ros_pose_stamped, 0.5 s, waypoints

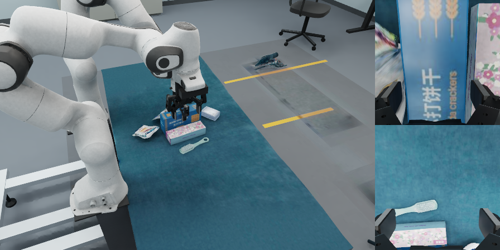R 333 -240 303, 2 0 -100, -100 -1 -2, 85. L 406 30 79, 0 0 -100, 9 -100 0, 71. Camera 49 -974 934, 28 70 -66, 93 -36 1
right_pose: {position: {x: 0.3330, y: -0.2396, z: 0.3032}, orientation: {x: -0.710, y: 0.704, z: -0.007, w: 0.005}}
right_gripper: {position: 0.0850}
left_pose: {position: {x: 0.4065, y: 0.0304, z: 0.0785}, orientation: {x: 0.999, y: 0.047, z: -0.002, w: 0.002}}
left_gripper: {position: 0.0707}

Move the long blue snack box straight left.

right_pose: {position: {x: 0.3447, y: -0.2097, z: 0.2816}, orientation: {x: -0.768, y: 0.641, z: -0.007, w: 0.006}}
right_gripper: {position: 0.0800}
left_pose: {position: {x: 0.4073, y: 0.0302, z: 0.1100}, orientation: {x: 0.999, y: 0.048, z: 0.000, w: 0.002}}
left_gripper: {position: 0.0040}
